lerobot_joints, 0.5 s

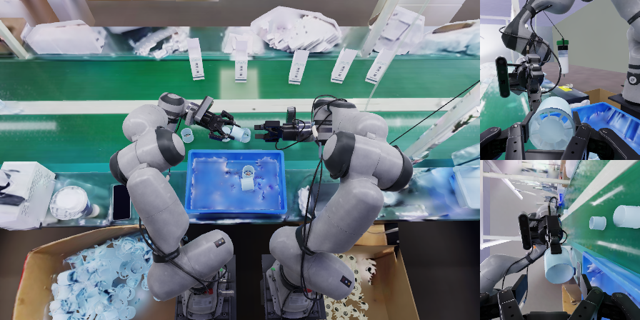R joints -37 33 22 -118 69 97 -61, 545 -45 220, 7 99 -9, 6 -10 -99, 76. L joints 31 53 -25 -86 -44 78 138, 548 39 213, -43 -90 -10, -90 43 -6, 57. Camera -107 46 1220, 46 -2 -89, -2 -100 1
{"right_j1.pos": -36.7, "right_j2.pos": 32.5, "right_j3.pos": 22.3, "right_j4.pos": -118.5, "right_j5.pos": 69.0, "right_j6.pos": 97.2, "right_j7.pos": -61.1, "right_grip.pos": 86, "left_j1.pos": 30.8, "left_j2.pos": 52.8, "left_j3.pos": -25.2, "left_j4.pos": -85.7, "left_j5.pos": -43.6, "left_j6.pos": 78.4, "left_j7.pos": 138.1, "left_grip.pos": 64}

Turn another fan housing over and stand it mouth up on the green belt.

{"right_j1.pos": -37.8, "right_j2.pos": 34.5, "right_j3.pos": 23.3, "right_j4.pos": -117.9, "right_j5.pos": 71.2, "right_j6.pos": 95.0, "right_j7.pos": -63.6, "right_grip.pos": 86, "left_j1.pos": 31.8, "left_j2.pos": 56.3, "left_j3.pos": -26.8, "left_j4.pos": -81.6, "left_j5.pos": -46.5, "left_j6.pos": 75.0, "left_j7.pos": 136.2, "left_grip.pos": 19}
